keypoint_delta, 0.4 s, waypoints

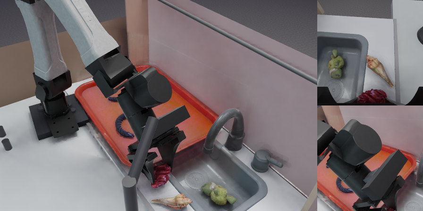R 3 526 412, 45 73 -52, -77 1 -64, 45. Camera 557, 0 63 78, 100 0 0

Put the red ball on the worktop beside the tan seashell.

R499504499488501488500501504
